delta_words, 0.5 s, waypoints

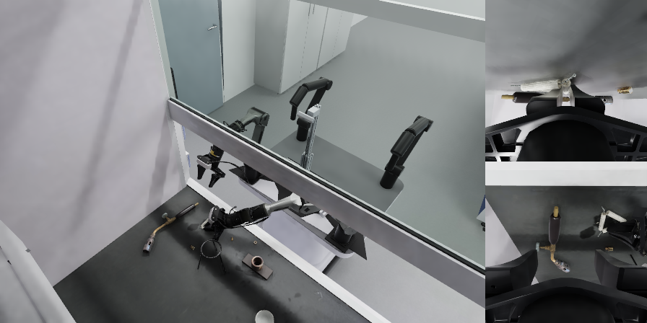R -173 1003 924, -38 81 -44, 75 0 -66, 70. L -163 1140 760, -81 57 12, -15 0 -99, 10. Camera 1155, 0 69 73, 100 0 0

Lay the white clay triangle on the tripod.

R tipaway 0 open 1 L right 0 tipaway 0 close 7
